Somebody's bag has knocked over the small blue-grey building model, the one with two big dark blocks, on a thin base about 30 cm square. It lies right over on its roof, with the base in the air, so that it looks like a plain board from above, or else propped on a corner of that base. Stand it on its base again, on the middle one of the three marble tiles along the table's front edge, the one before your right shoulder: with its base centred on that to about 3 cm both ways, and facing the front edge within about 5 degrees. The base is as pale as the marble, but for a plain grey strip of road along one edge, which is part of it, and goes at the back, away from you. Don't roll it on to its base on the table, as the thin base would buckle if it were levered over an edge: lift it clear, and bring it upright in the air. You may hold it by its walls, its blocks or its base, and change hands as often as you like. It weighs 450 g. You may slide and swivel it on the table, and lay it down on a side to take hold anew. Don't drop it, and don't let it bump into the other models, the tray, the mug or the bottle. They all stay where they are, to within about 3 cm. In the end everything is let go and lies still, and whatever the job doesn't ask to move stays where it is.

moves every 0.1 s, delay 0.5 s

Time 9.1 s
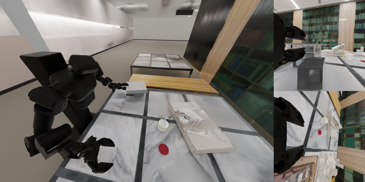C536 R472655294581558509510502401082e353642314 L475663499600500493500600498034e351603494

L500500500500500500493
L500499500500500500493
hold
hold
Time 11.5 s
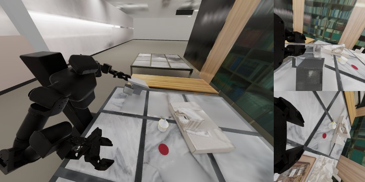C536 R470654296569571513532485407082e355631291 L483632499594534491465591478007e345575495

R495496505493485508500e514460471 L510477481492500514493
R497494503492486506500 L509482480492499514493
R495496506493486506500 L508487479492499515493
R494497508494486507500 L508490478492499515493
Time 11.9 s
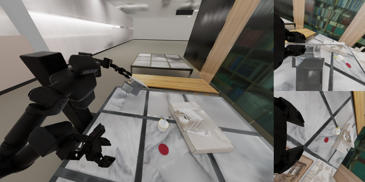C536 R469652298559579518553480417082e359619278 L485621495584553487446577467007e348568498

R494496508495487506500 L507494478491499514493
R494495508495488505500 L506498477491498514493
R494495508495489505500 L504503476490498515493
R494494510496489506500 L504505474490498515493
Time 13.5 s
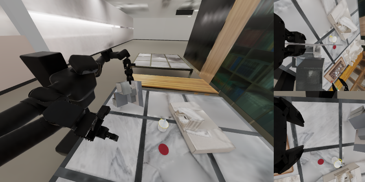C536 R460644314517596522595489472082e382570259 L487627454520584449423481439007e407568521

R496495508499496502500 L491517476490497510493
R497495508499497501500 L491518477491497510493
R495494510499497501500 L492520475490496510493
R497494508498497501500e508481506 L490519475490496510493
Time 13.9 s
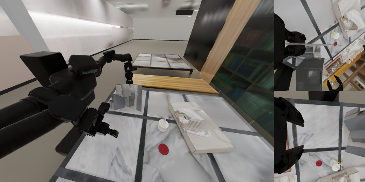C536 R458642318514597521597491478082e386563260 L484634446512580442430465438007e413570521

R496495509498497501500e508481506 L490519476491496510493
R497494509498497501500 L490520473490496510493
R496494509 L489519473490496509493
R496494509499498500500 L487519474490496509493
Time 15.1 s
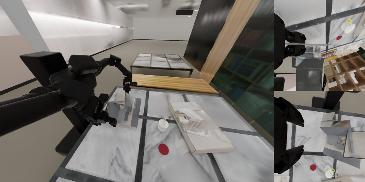C536 R452635330506598519599496489082e395546266 L474659417499555416461423450007e424581518

R497497506 L490510481493497505493e511511493
R497496506 L490510481493497505493e512511492
R495495509499499501500 L493511474490496505493
R496494510 L487515468489495506493
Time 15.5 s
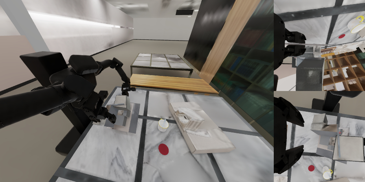C536 R450633334504598518600497491082e397542268 L469666407500544410472414458007e428588516

R499496506 L489511480493497505493
R499496507500499500500 L489509480492497505493
R497495509 L492509476491496504493
R498495508 L488511474492496505493
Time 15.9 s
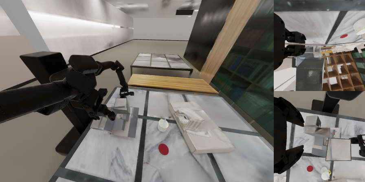C536 R448631338503598518600498493082e399538271 L465673396503532405482407468007e432595512

R499496506499499500500 L490509479493497504493
R499497504 L494504486494498502493
R500497504 L495503489495499502493
R500497504 L497502489496498501493
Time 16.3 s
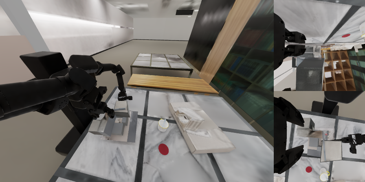C536 R446630341502598518600499494082e401535273 L462678387507521403490403478007e435604507

R500498504 L497501489496498501493
R500498503 L496500490496499501493
R500498502 L497500492497499501493
R500498502 L498499493497499501493
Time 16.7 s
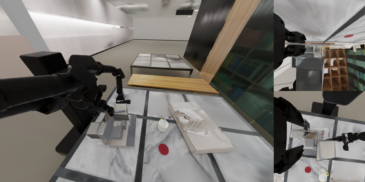C536 R445628344501599517600500494082e402532275 L458682380510514402496401485007e437613502

R500499502 L498499493497500501493
R500499502 L498499493497500501493
R500498502500499500500 L498499493497499500493
L498498495
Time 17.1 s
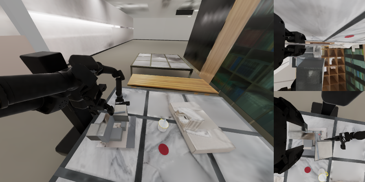C536 R445628345501599517600499494082e402531277 L457684377513511401497401489007e437616499

L498497497
L499496498
L500496498
L500496498
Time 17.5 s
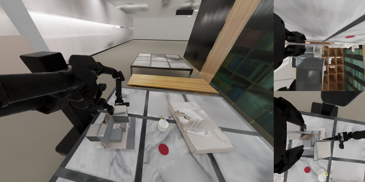C536 R444627346501599517600500495082e402530277 L457685375514509401499400491007e437618498

L500497499
L500498499
hold
hold
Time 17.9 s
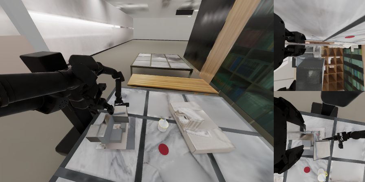C536 R445627346501598517600500495082e402530277 L457685374515508401499400491007e436619497

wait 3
R499515500
R499528500
R494532499
R494519499500501501500
R495515501
R497516502
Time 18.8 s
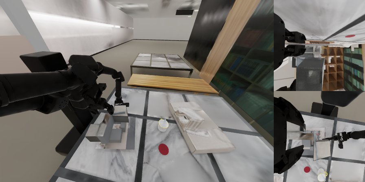C536 R445628346502598517600498495082e403530277 L456685374514507401499400492007e437619497

R496517502
R496514501
R497511501
R498509501
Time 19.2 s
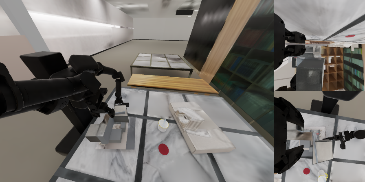C536 R445636346503598517600498495082e408533277 L456685374514507401499400492007e437619497

R498506500
R499506500
R500506500
R499507500
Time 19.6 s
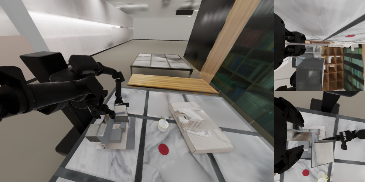C536 R445642347503598517600498494082e412534278 L456685374514507401499400492007e437619497

R499507500
R499505500
R499503500500500501460
R499502500500500500460
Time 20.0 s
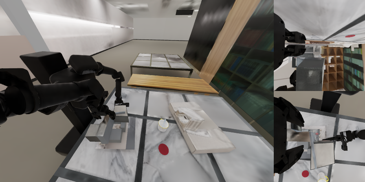C536 R445644348503598517600498495082e414534279 L456685374514507401499400492007e437619497

R499501499500500500460
R498501499500500501460
R499501499500500501460
R499501499500500501460
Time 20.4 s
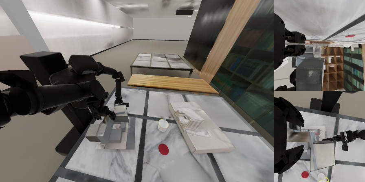C536 R445646348502598517600499495081e415535279 L456685374514507401499400492007e437619497

R499501500500500500460
R499501500500500500460
R499501500500500500460
hold
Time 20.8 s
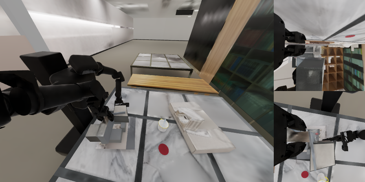C536 R445646348502598517600499495045e415535279 L457685374515508401499400492007e437619497

hold
hold
hold
L500499500499500500523
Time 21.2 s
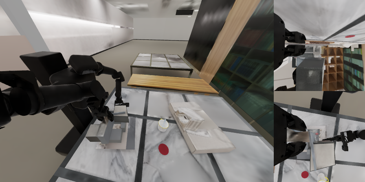C536 R445646348502598517600499495043e415535279 L457685374515508401499400492007e437619497

L500499500499500500523
L499500499500500501519
L501505501502500501507
L502507503
L502507503
L501505503
L500503502
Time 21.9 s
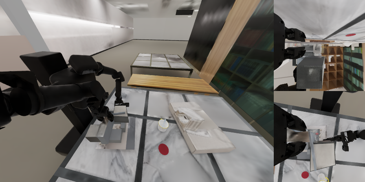C536 R444646347502599517600499495043e415535279 L456683373514505401498400495025e437619497

L498502512501500500518
L497501522501500500518
L495499531500500500522
L493497534500500500514
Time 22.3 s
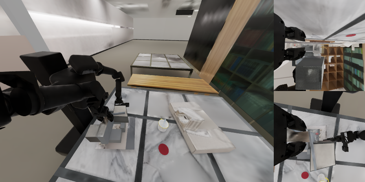C536 R444647348502598517600499495043e415535279 L456684373514506401499400494029e437619497

L493499530501500500508
R495506501499502501490 L497500520501500501500
R491512501498504501490 L500500512500499502500
R483520502496504501490 L503500512500497502500
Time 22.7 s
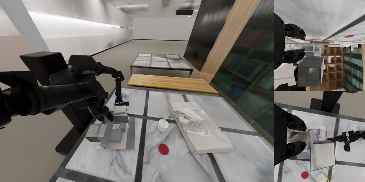C536 R444646348502598517600499495043e415535279 L456684380514507401499400493044e435617500

R477525502496505501490 L504501514501497502500
R481517500497502502490 L502501509
R484514500498502502490 L501500507501499502500
R486515502498503501490 L501500507500498502500
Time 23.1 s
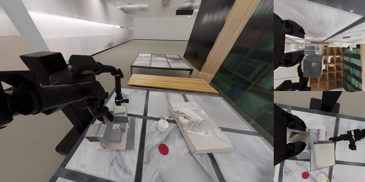C536 R443648348502599517600499493043e417535280 L455683390515507401499400492054e433612505

R481517501498503502490 L502500507
R484514500e512511503 L501500506501499501500
R490508499e506509499 L500501504
R491507500500501502490 L500500503
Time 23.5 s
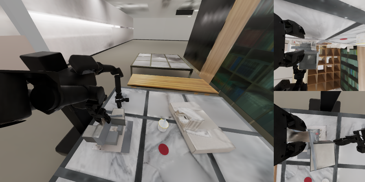C536 R437655349503599513599499487043e424535285 L456684394518509402502400491054e431610507

R494508500499502501490 L501499503500499501500
R492508500 L501500504
R494507499499501501490 L500500503
R495506499 L500500503
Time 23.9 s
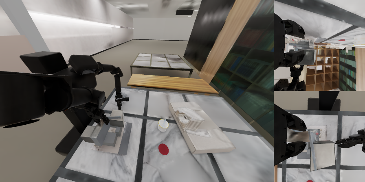C536 R432660350503599511599499484043e429538288 L457684397520510403504401490054e431608508

R494506499499502501490 L500500504
R494506499 L501501504
R494506499e504509498 L501501503500499501500
R496504499e503509497
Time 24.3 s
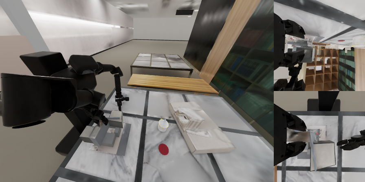C536 R430663351503599510598499482043e432540289 L458684398521511403504401490054e430608508

R497502499
hold
hold
hold
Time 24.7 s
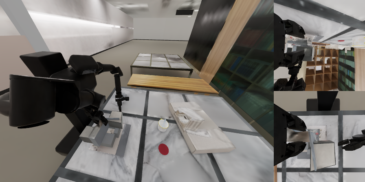C536 R429664351503599510598499480043e433541290 L458684399521511403505401490054e430607509

hold
hold
hold
R500506499500501500490
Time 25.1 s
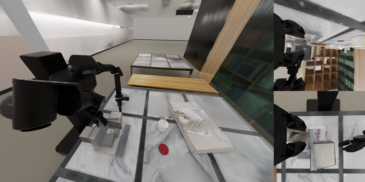C536 R428665351502600510598500480043e434544289 L458684399521511403505401490054e430607509

R500510499499502500490
R499510499
R498507499
R499506499
R499506500
R499507500
R499507500
R499506500
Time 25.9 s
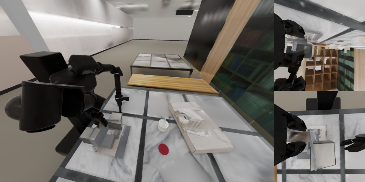C536 R428668350502600509598500478043e436546290 L458684399521511403506401490054e430607509

R499504501
hold
hold
hold
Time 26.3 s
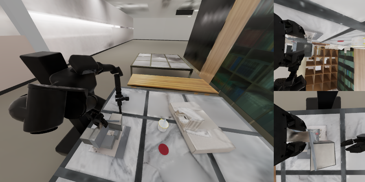C536 R428671350502600509598500478043e437548290 L458684399521511403506401490054e430607509

hold
hold
R500500500500500500528
R500500500500500500528
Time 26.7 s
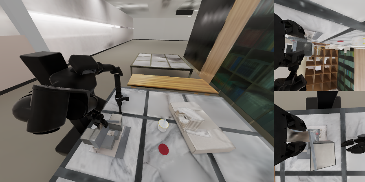C536 R428672350502600509598500478043e438549290 L458684399521511403506401490054e430607509

R500500500500500500526
R500500499500500500513
hold
hold
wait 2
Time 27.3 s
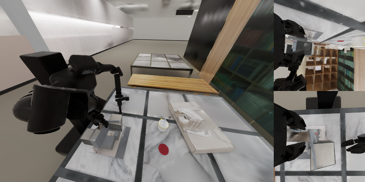C536 R428672350502600509598500478062e438549290 L458684399521511403506401490054e430607509

R499483498
R498466497
R502455498
R502451497
R504470499
R505490501
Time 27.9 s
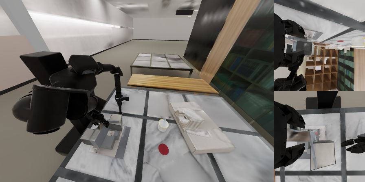C536 R428671350502600509598500478070e437547290 L458684399521511403506401490054e430607509

R500499500
hold
hold
hold
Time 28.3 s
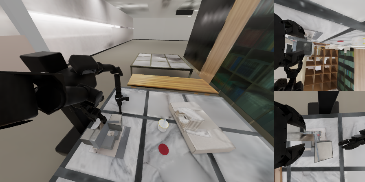C536 R427655349501600509597501478070e426536286 L458684399521511403506401490054e430607509

hold
hold
hold
hold
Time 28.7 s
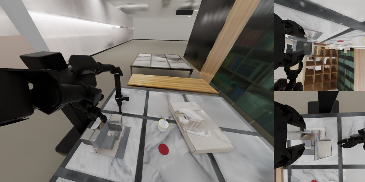C536 R428653349502600509598500478070e424535286 L458684399521511403506401490054e430607509

hold
hold
hold
hold
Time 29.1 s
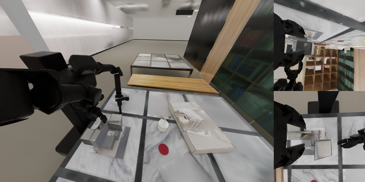C536 R428653349502600509598500478070e424535286 L458684399521511403506401490054e430607509

hold
hold
hold
hold
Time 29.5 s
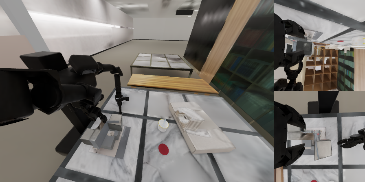C536 R428653349502600509598500478070e424535286 L458684399521511403506401490054e430607509

done
